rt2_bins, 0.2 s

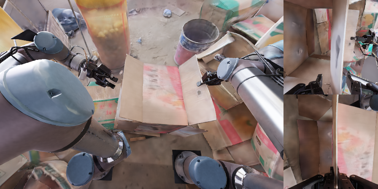R 409 -297 395, 1 60 -80, 2 80 60, 4. L 383 159 428, -34 -87 -36, 12 -42 90, 55. Camera 82 0 945, 42 3 -91, 3 -100 -1

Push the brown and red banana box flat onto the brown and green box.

0 128 128 128 128 128 128 255 133 127 132 135 122 135 95
